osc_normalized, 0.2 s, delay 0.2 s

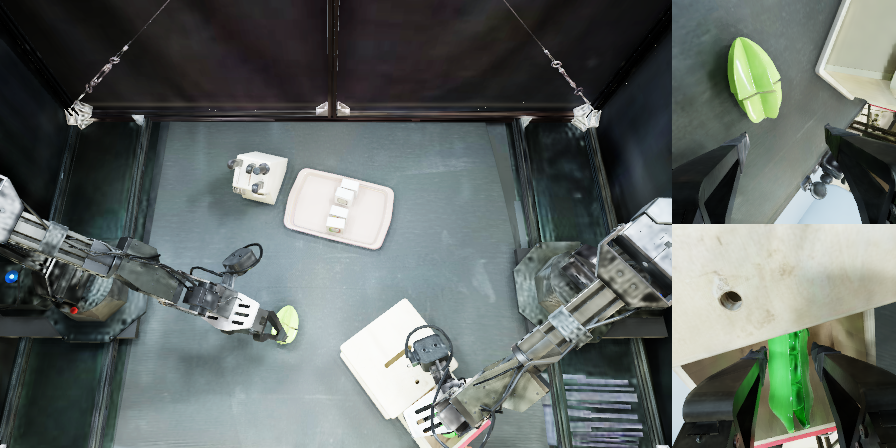R -229 -193 72, 2 -3 -100, 36 -93 3, 32. L -95 114 73, -16 -65 -74, -24 -70 67, 60. Camera -255 1 1016, 37 -1 -93, 0 -100 1

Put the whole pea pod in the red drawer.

[0.002, 0.000, -0.006, 0.000, 0.000, 0.000, 1.00, 0.000, 0.000, 0.000, 0.000, 0.000, 0.000, -1.00]
